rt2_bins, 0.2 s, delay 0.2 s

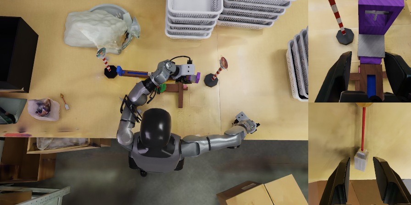R 150 -512 16, 8 -45 -89, 62 -68 40, 30. L 329 -129 241, -1 -74 -67, -100 2 0, 41. Camera -48 9 1340, 21 2 -98, 10 -100 0

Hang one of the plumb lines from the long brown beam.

0 128 128 128 128 128 128 207 128 128 128 128 128 128 126
